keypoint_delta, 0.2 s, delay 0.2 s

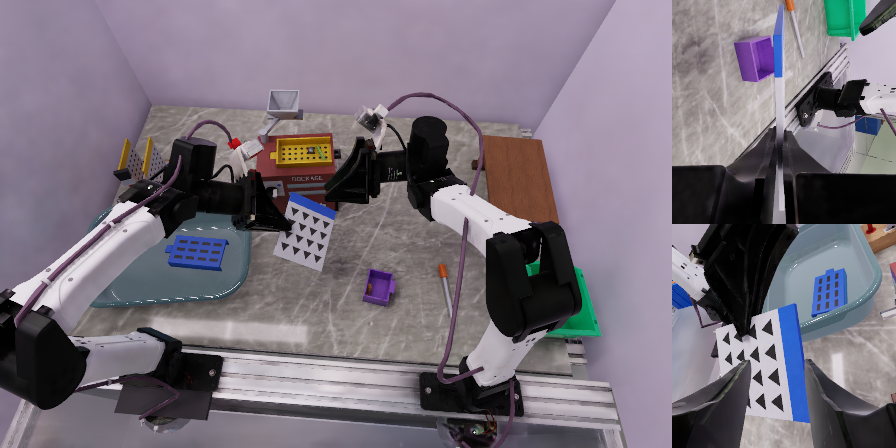R -6 601 421, -100 2 -7, -5 48 88, 39. L -94 629 360, 86 48 19, 51 -82 -26, 4. Camera 849, 1 87 50, 100 -1 0

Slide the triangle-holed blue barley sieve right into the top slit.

R500501498501498494499504501 L488517505513475469525463481
